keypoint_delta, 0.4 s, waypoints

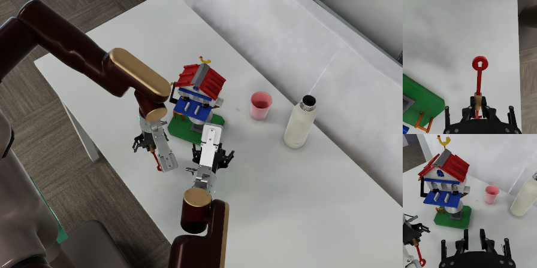R 33 993 518, 18 48 86, 98 0 -20, 22. L -150 1146 601, -10 99 4, -91 -8 -40, 12. Camera 1218, 0 87 49, 100 0 0

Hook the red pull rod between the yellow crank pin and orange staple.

R500500500495500501504500499 L472450487523483406497488401
